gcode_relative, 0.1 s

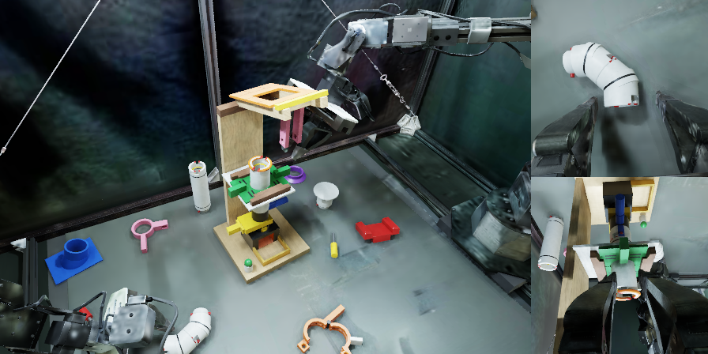R 227 -77 225, -6 49 -87, -99 -10 1, 20. L 69 225 20, -13 -68 -72, -92 35 -16, 60. Camera -225 189 633, 67 -32 -67, -42 -91 1

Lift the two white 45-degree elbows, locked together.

T1 G91 G1 X0.0 Y0.0 Z0.0 A0.0 B0.0 C0.0 S20.6
T2 G91 G1 X0.0 Y-0.9 Z-0.3 A0.0 B0.0 C0.0 S60.8
